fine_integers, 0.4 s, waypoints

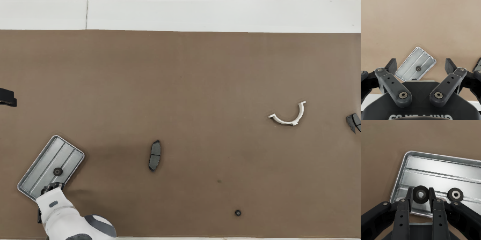R 308 465 54, 25 65 -72, 93 -37 -1, 30. L 561 456 321, 1 0 -100, 11 -99 0, 88. Camera 445 10 887, 14 -1 -99, 0 -100 1
30762,46499,5406,-21315,-14401,-8533,2986,56146,45649,32086,31361,1777,175,8780

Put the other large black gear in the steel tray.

31700,47425,3583,-21467,-14134,-8641,31,56146,45645,32091,31361,1776,176,8780
